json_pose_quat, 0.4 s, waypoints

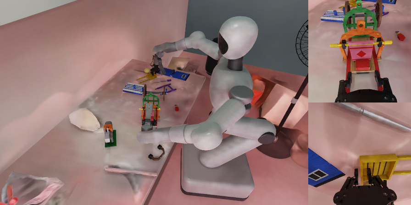R 519 -545 25, 17 -20 -97, 77 64 1, 20. L 476 121 91, 6 -86 -51, -100 -7 0, 55. Camera 349 975 1016, 8 -74 -66, -99 -11 0
{"right": {"position": [0.519, -0.545, 0.025], "rotation": [0.118, 0.423, 0.897, -0.053], "gripper": 0.020}, "left": {"position": [0.476, 0.121, 0.091], "rotation": [0.338, 0.635, -0.591, 0.365], "gripper": 0.055}}

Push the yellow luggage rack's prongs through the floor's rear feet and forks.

{"right": {"position": [0.519, -0.548, 0.018], "rotation": [0.117, 0.423, 0.897, -0.056]}, "left": {"position": [0.476, 0.121, 0.090]}}
